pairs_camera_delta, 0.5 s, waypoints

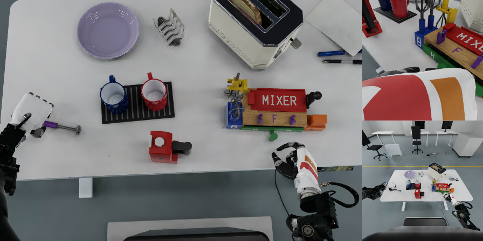R 260 85 1018, -64 -44 63, 68 -71 19, 9, tips -49 113 193, -56 148 212, -55 106 159, -75 108 152, -96 111 146. L -398 5 1089, 20 29 93, 20 -95 25, 26, tips 34 112 188, 39 172 197, 42 129 142, 58 138 132, 77 146 123. Camera 1075, 0 -26 -97

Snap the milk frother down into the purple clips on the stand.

R: position x=+0 y=+0 z=+0 rotation rx=+0.1 ry=-0.1 rz=+0.0 grip=-2 thumb thumb_x=+0 thumb_y=+0 thumb_z=+0 index index_x=+0 index_y=+1 index_z=+0 | L: position x=+0 y=+5 z=+16 rotation rx=+0.1 ry=+0.7 rz=-1.4 grip=+6 thumb thumb_x=+0 thumb_y=+0 thumb_z=+0 index index_x=+0 index_y=+0 index_z=+0 ring ring_x=+0 ring_y=+0 ring_z=+0
